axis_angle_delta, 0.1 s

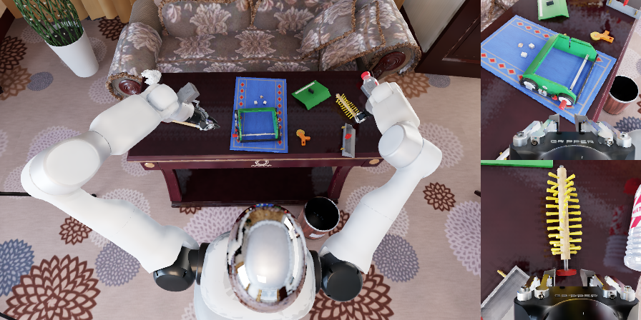R 682 -456 31, 35 -9 -93, 48 -84 26, 38. L 517 164 171, 31 -49 -82, -85 -53 0, 23. Camera -84 43 1054, 46 2 -89, 6 -100 1

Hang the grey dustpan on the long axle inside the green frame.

right position: 0.0 0.0 0.2; rotation: 0.11 -0.77 -0.63 0.1; gripper: 3.8
left position: 0.0 0.0 0.0; rotation: 0.83 -0.25 -0.49 0.1; gripper: 2.4
